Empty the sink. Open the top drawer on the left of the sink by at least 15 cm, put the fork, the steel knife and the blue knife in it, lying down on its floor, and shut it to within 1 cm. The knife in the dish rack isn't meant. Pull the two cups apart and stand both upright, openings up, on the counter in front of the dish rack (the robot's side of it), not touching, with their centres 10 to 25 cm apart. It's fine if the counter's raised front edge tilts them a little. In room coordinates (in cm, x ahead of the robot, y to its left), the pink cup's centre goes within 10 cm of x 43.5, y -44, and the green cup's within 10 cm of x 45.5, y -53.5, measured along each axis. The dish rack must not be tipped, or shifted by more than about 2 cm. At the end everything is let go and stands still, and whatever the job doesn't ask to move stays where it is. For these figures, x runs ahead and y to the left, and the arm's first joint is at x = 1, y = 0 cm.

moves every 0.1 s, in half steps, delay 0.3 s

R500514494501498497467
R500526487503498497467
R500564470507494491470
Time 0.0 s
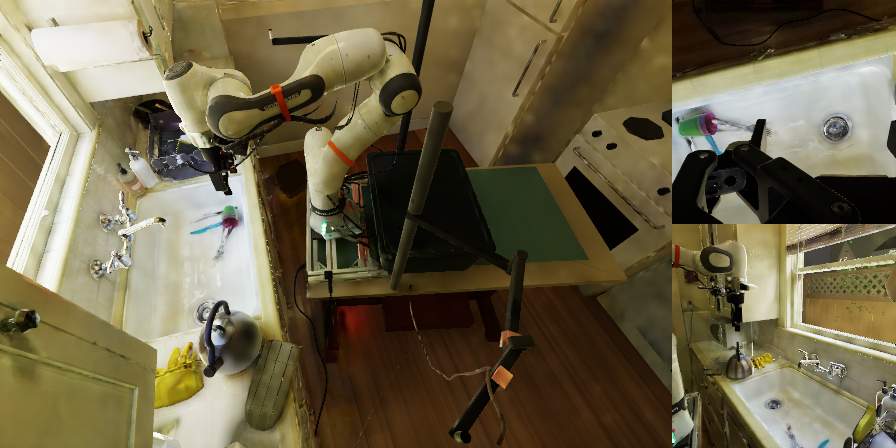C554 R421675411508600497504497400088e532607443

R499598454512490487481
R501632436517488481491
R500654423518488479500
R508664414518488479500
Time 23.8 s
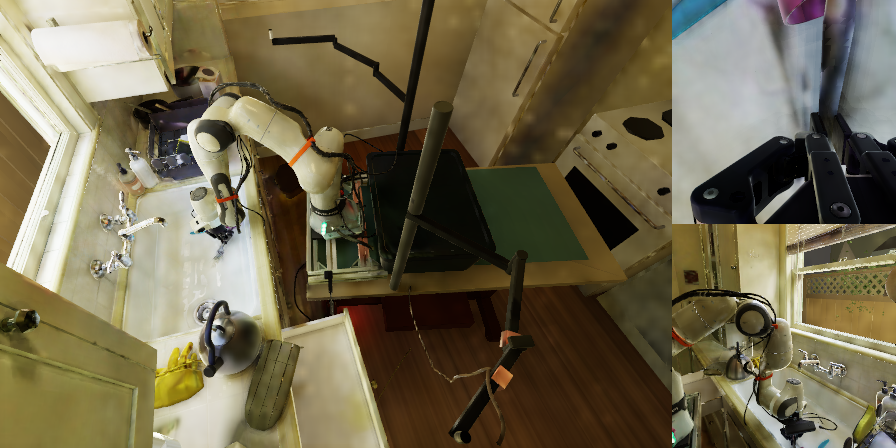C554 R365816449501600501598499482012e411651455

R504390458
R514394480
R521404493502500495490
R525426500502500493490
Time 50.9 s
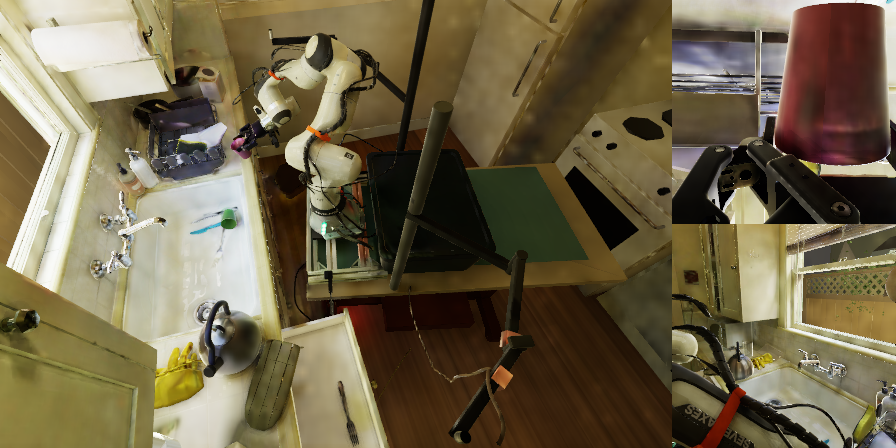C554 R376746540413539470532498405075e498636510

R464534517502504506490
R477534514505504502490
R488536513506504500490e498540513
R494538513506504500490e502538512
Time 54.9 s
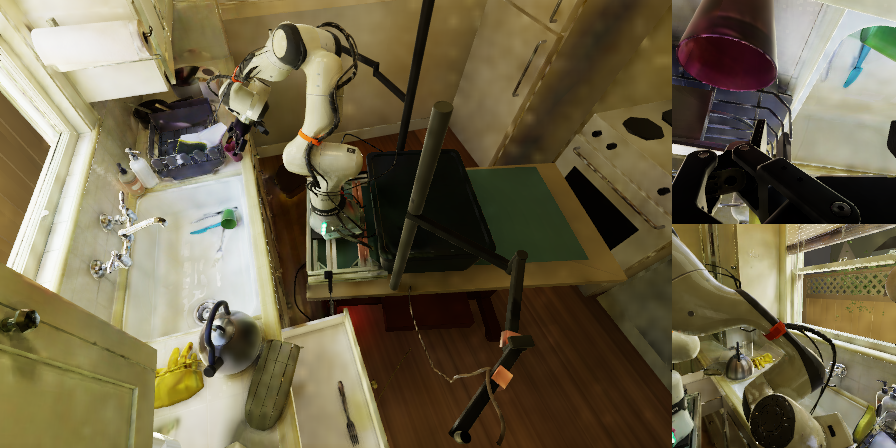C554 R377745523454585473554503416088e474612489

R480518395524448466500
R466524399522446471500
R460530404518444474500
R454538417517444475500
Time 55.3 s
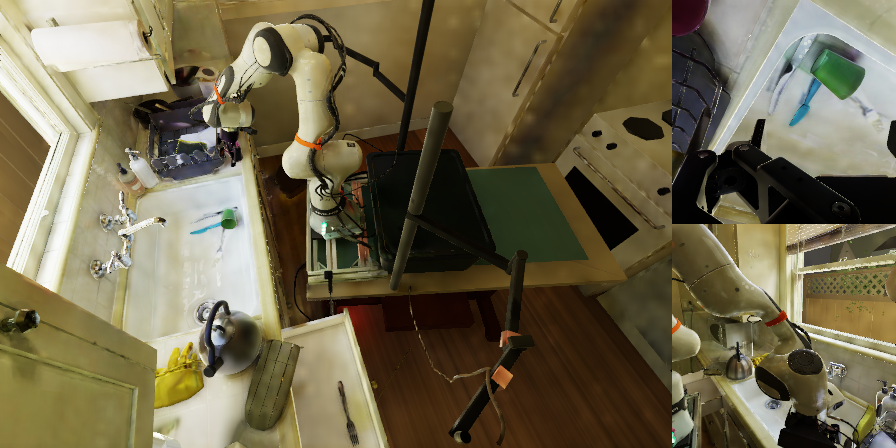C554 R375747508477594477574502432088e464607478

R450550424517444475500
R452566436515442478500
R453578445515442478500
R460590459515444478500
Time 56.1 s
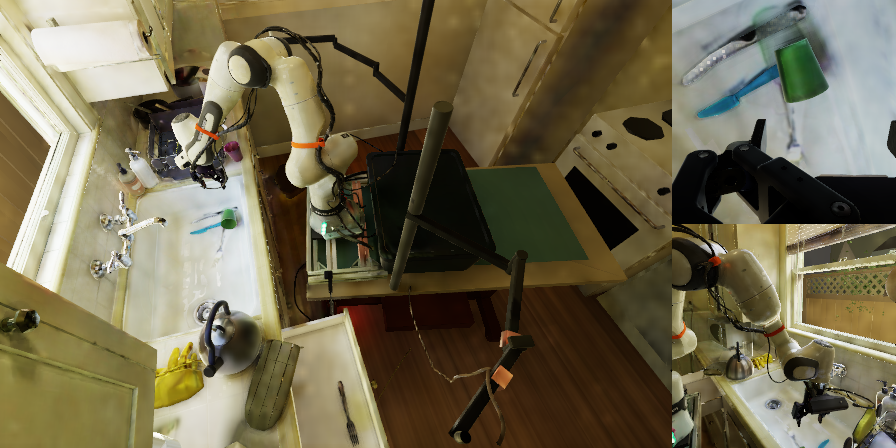C554 R364763481511599495599489496088e442617474

R484580503512464485500
R487566507509470488500
R490554508507474489500
R490540508506482492500
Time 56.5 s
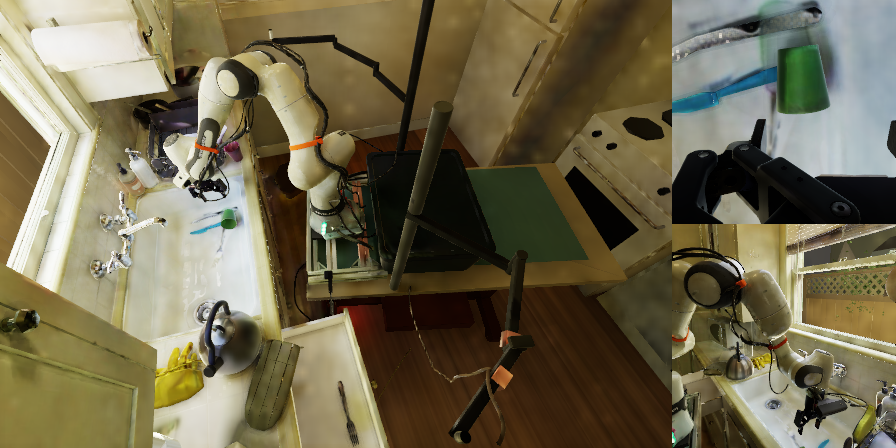C554 R362775478518598503597482515088e433625475

R490528508506486494500
R492516507504492494500
R494508506504496494500
R496504506
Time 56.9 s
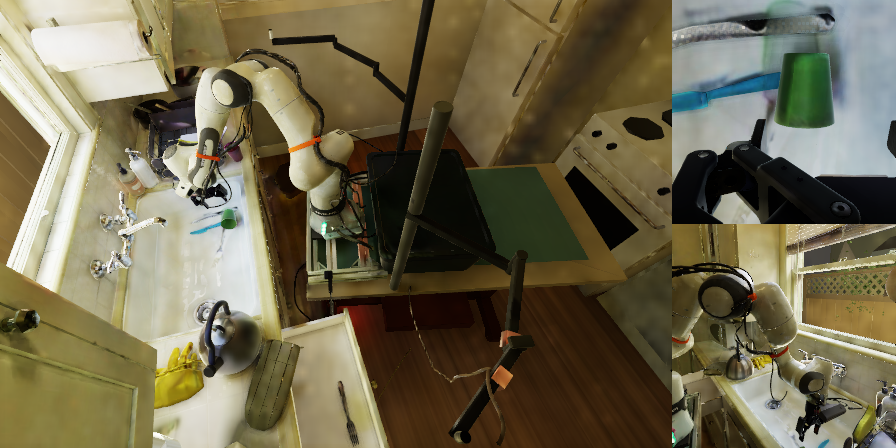C554 R362783478521597509594478527088e428631475

R496502506
R498504505
R497504503
R498504501
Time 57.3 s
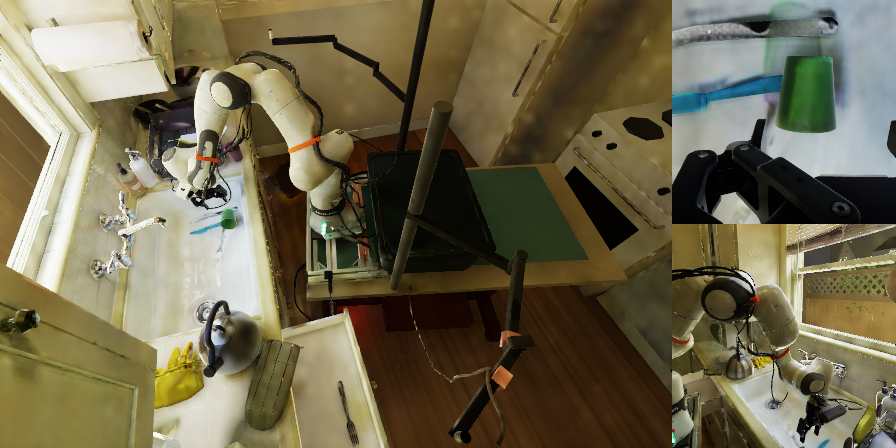C554 R361784478522597510593476528088e427632474

hold
hold
hold
hold
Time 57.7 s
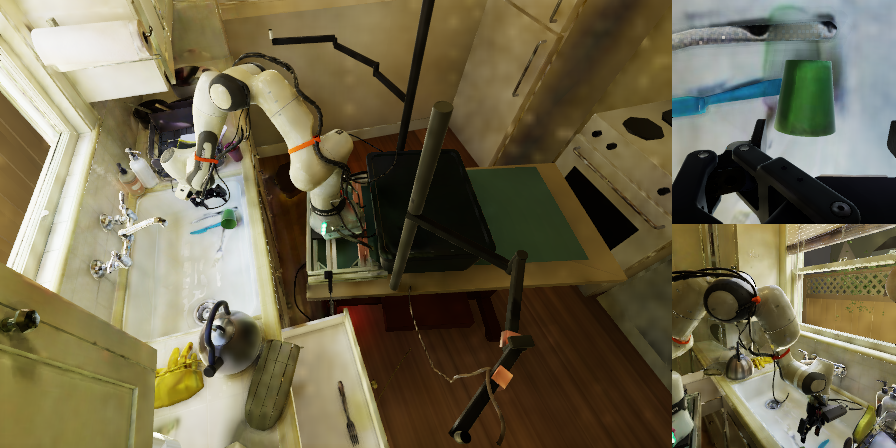C554 R361784479523597511593475528088e426633474

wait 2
R504510494
R507522491501502502500
R515554482501504502500
R520582474503508503500
R522600477504508505500
R522608484504508505500
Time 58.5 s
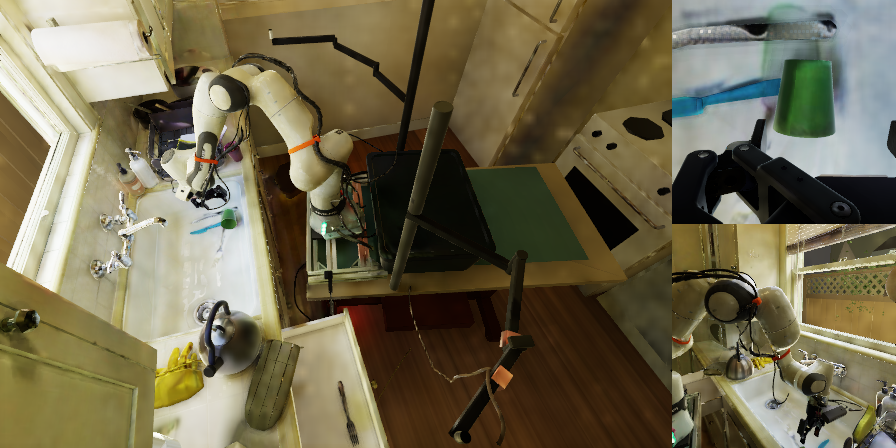C554 R362786479524596511592474528088e425634474

R515598495502508506500
R507586502502508506500
R498564505502506506500
R492548503502506506500
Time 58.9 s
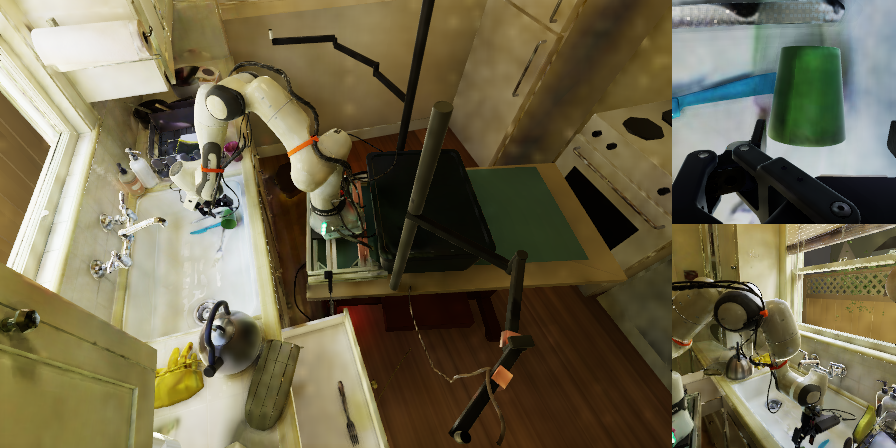C554 R367799476525596512592473527088e421641473

R492536501502504506500
R491528499503504508500
R492522496503504508500
R494520496502506506500
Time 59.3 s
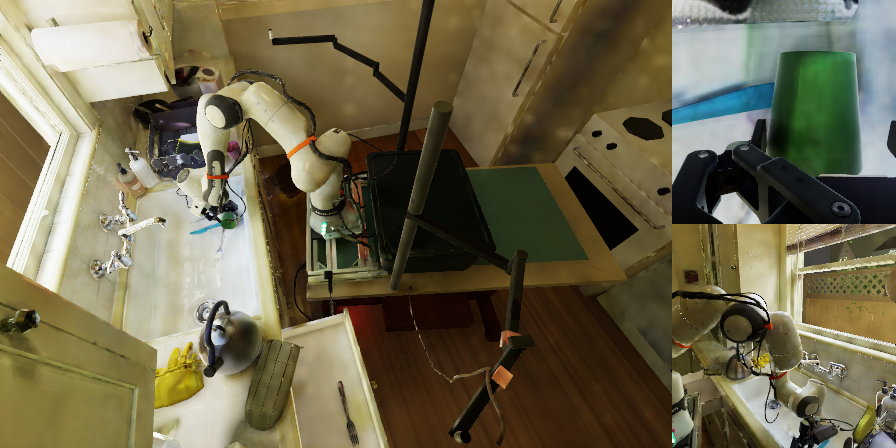C554 R369809477525596511593472526088e418648474

R494516496502506506500
R494516496500506506500
R494512496500504506500
R494510496500504506500
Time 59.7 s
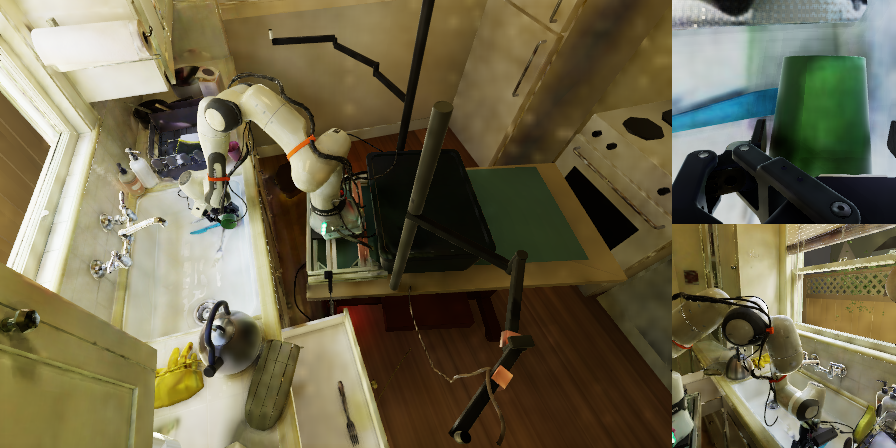C554 R369811477525596512593473526088e417651474

R494506496502504506500
R494504494502504506500
R494504494502504506500
R496504495501504504500
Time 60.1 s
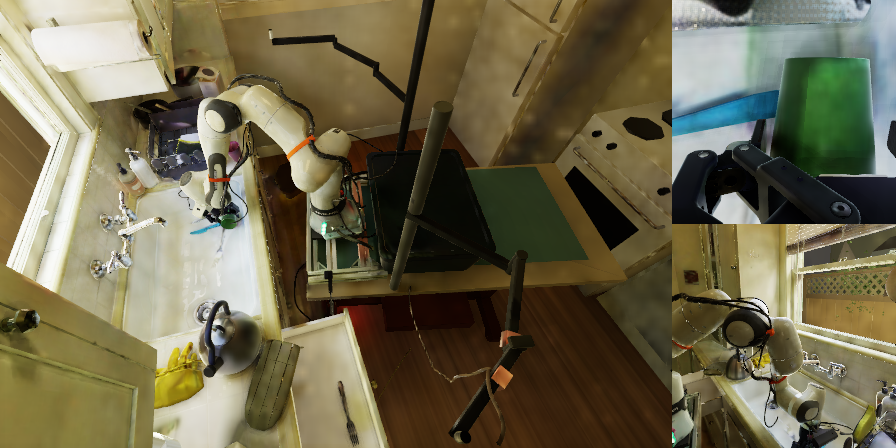C554 R369813477525596512593473526088e417652474

R499504496
hold
hold
hold
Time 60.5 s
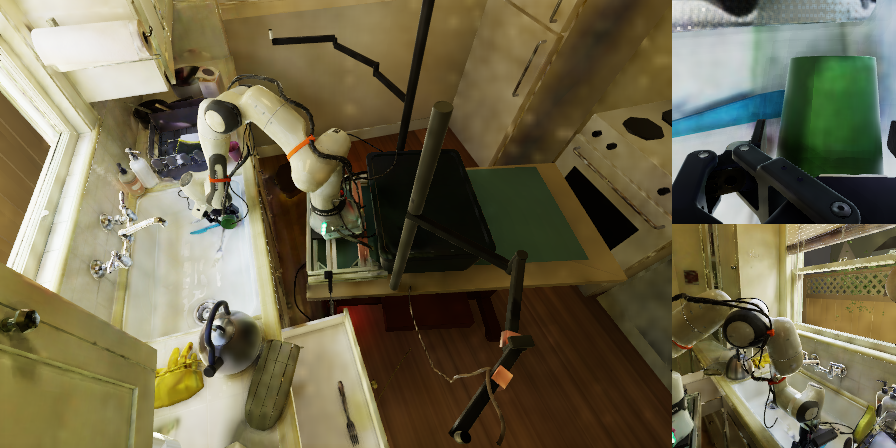C554 R368813477523597512594475524088e417652474

hold
R500498500500500500460
R500498500500500500460
R500498500500500500460
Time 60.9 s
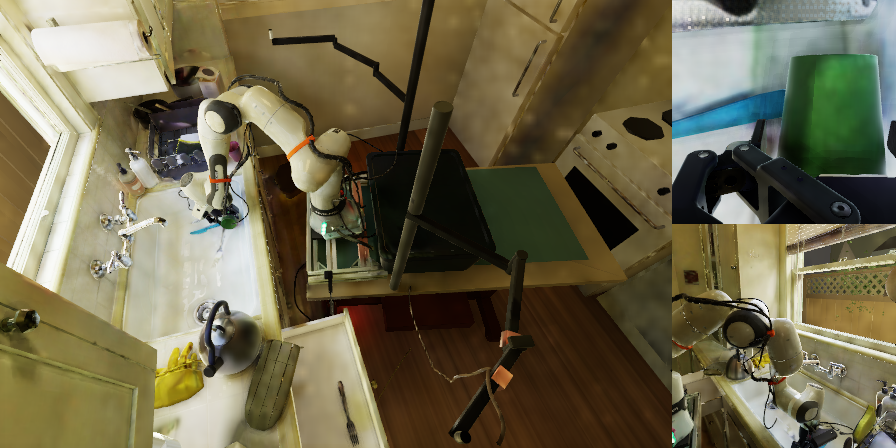C554 R368813477523597512594475524088e416652474

R500498500500500500460
R500498500500500500460
R500498500500500500460
R500498500500500500460
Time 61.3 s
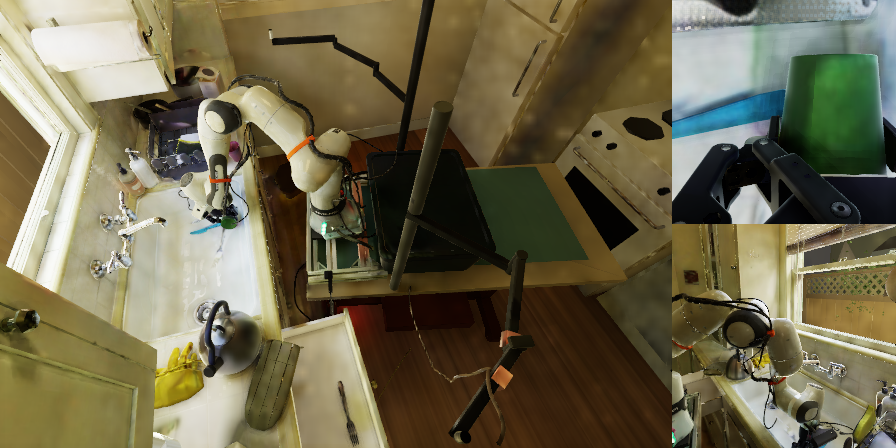C554 R368813477523597512594475524069e416652474

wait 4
R497486499499500503490
R495474498498500505490
R491444493498500511490
R492416488496502514490
R495400487496502514490
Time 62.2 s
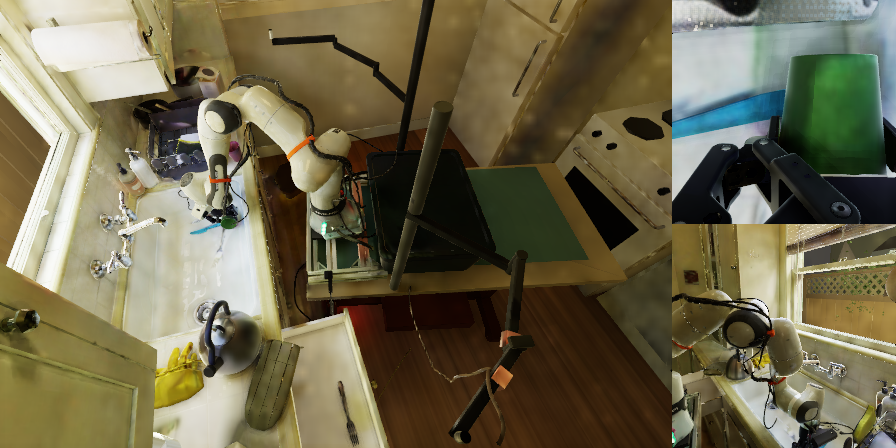C554 R367813477522597512594476524069e417652474

R500396487496502514490
R506408487496502512490
R510422486495502510490
R513444489494502506490
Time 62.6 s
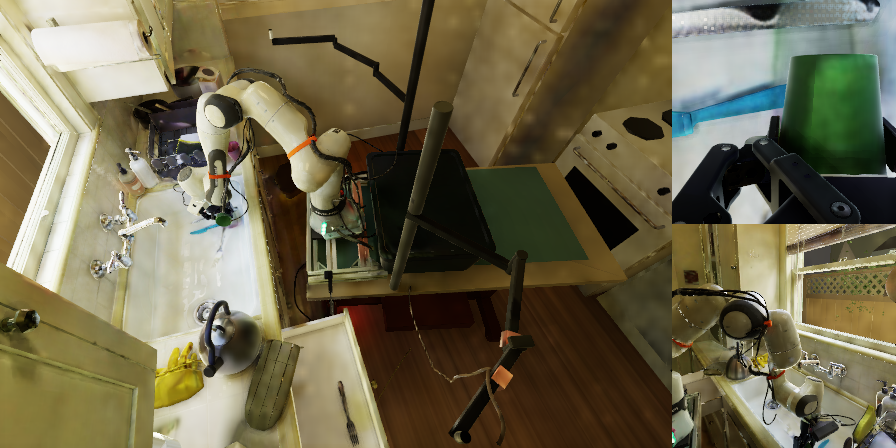C554 R363805476515598511596483524069e419645473

R514458491495502504490
R513474493494502502490
R513484493
R511488494
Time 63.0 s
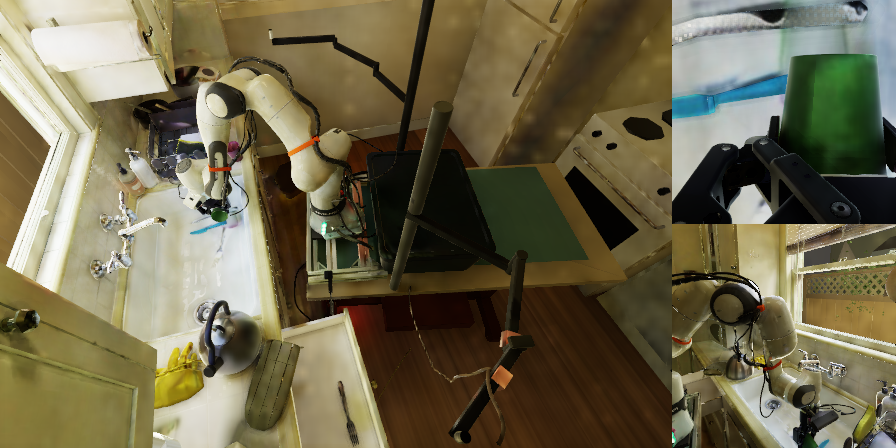C554 R362794474509599510596488524069e423636472

R509490495
R507490495
R507490495
R506490498
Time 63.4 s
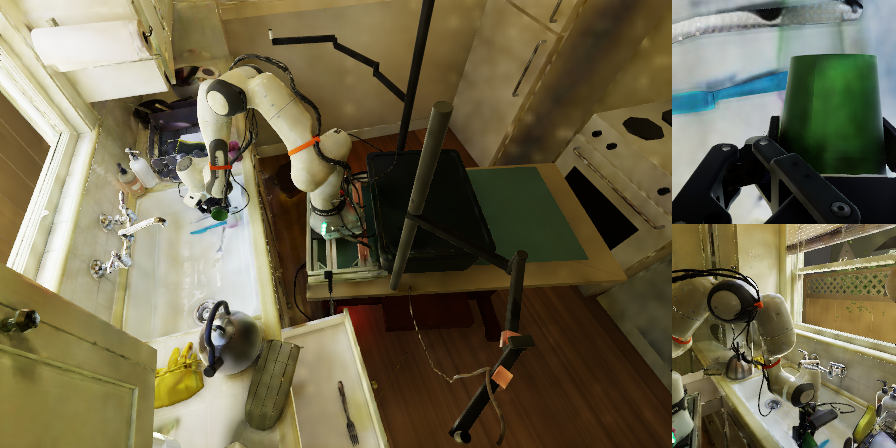C554 R363793474509599510596489524069e424635472

R506492498
R504496499
hold
hold
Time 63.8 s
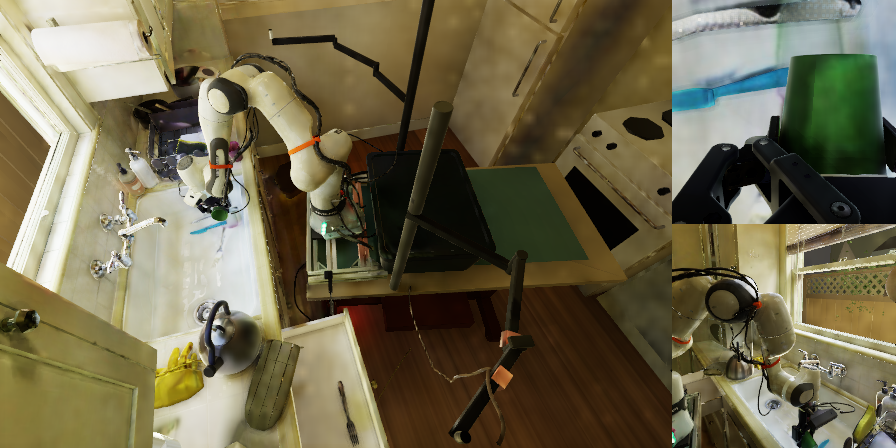C554 R363792474509599508597490523069e425634473

hold
hold
hold
hold
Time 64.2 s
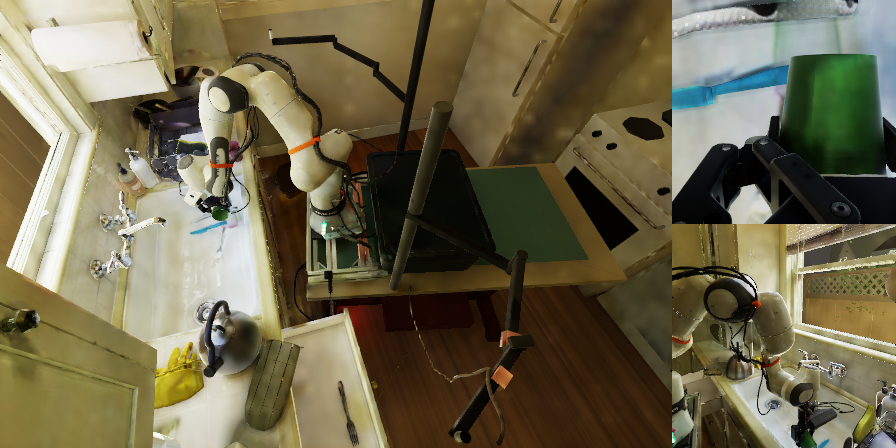C554 R364792473509599508597489523069e425634473

R499488504498504501490
R503474508495510504490
R509436514488524508490
R518402521482536510490
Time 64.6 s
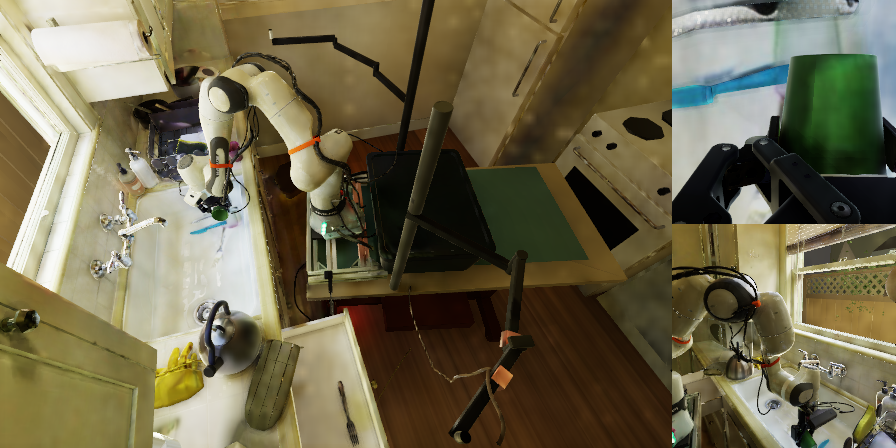C554 R364792473509599508597489523069e426633474

R528370532476548515490
R536352542474554518490
R548356551473558518490
R556366557473558518490
